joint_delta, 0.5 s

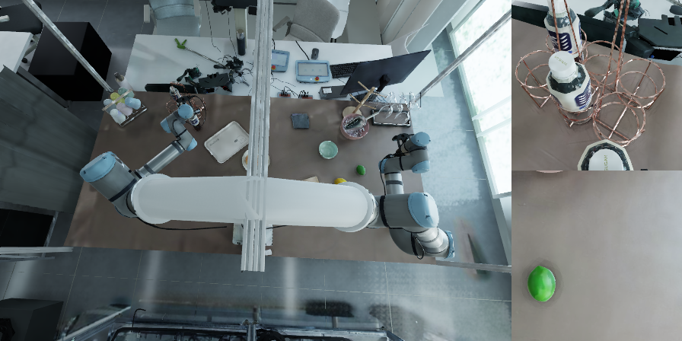R joints 93 -103 107 -94 127 -12, 394 -856 255, 2 -14 -99, 17 -98 14, 88. L joints -57 -113 -95 -104 -99 -69, 682 451 212, 46 19 -87, 38 -93 0, 60. Camera -142 -11 1583, 31 0 -95, 4 -100 1

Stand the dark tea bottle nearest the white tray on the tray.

L500492534474500501499
